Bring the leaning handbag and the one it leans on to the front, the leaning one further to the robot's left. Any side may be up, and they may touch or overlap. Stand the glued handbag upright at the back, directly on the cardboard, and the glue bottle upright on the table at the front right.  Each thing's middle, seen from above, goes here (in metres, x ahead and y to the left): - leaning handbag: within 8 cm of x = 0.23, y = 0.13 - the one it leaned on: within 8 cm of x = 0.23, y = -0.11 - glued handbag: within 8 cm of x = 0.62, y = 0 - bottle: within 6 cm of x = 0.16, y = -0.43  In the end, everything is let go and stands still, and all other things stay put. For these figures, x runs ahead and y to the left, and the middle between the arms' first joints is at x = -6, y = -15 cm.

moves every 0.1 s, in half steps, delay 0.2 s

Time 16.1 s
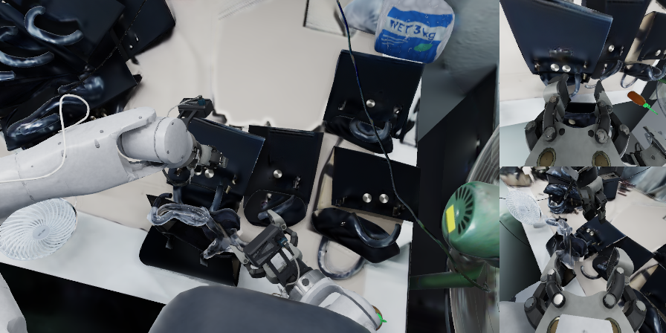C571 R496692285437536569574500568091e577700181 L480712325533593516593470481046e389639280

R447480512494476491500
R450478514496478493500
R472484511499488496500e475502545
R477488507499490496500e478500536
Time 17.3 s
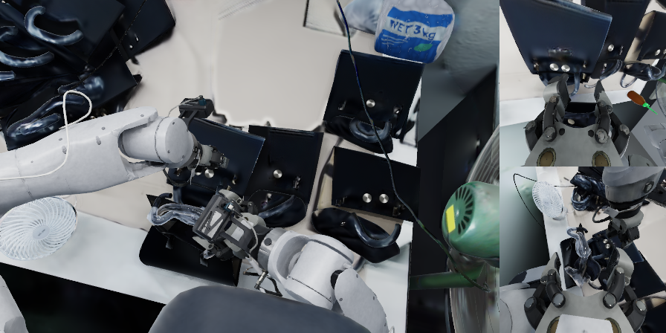C571 R477685289424548545551500586091e566701212 L481712325533593516593470481046e390636281

R494500501
hold
hold
hold
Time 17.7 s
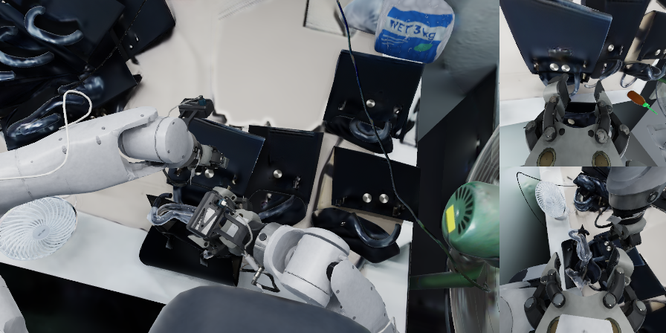C571 R476684290424549543548500587091e568699216 L480712325533593516593470481046e390635281

hold
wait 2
R488528509500492500500 L496502501500502498500
R475552518500484502500 L494502501499504494500
R477556518499486502500 L488504503
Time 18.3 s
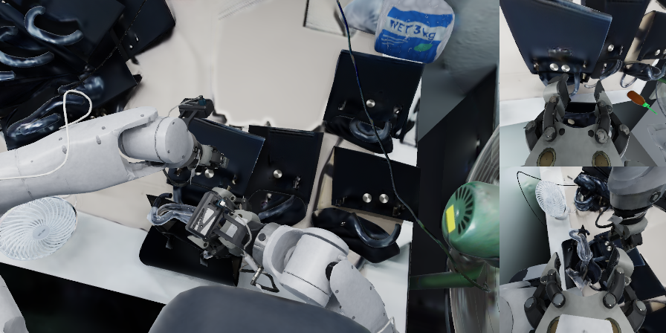C571 R475685290423549541547499588091e567699216 L481712325534593516593469481046e390635280

R479556515499490502500 L482506502499500494500
R476564514500490502500 L482506502496504493500
R485548508498494500500 L482506502
R484532504 L482506504496502493500
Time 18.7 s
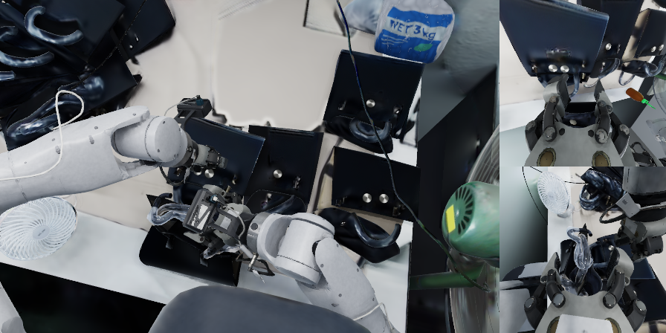C571 R470696293419547534538499592091e567699217 L480712325539591514591464478046e388635279

R477524507 L478508503495506487500
R482518504500500500460 L468510505495504487500
R492508500498500500460 L470510505495504487500
R496500499500500502460 L472512502493504487500
